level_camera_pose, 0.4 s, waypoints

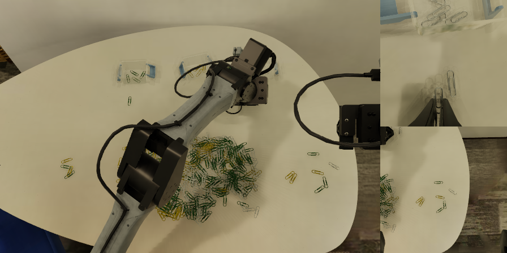R 280 560 265, 2 90 43, 100 0 -3, 98. L 128 821 491, 31 87 38, 95 -27 -17, 7. Camera 853, -4 90 44, 100 4 0
R570640316502590543600500497098 L532705373531587538595473483007

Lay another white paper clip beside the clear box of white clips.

L533706375532585542595473484004
